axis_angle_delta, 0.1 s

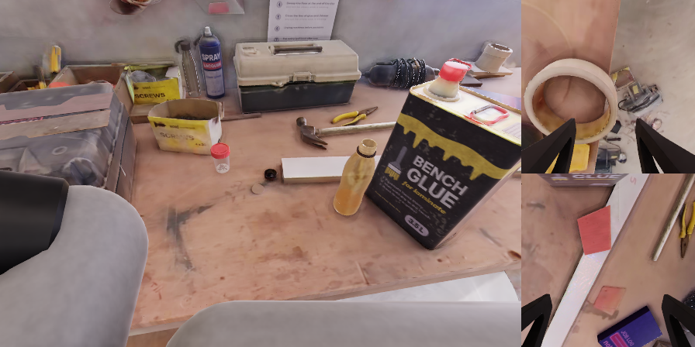R 472 -389 321, 9 20 -98, 86 49 18, 89. L 102 680 59, 1 1 -100, -96 -29 -2, 49. Base. Camera 64 59 439, 70 0 -71, 0 -100 0

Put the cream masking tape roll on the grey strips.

right position: 0.0 0.0 0.0; rotation: -0.82 0.57 0.06 0.1
left position: -0.1 0.0 -0.2; rotation: -0.45 0.77 -0.45 0.3; gripper: 5.0
base: 0.0 0.0 0.0
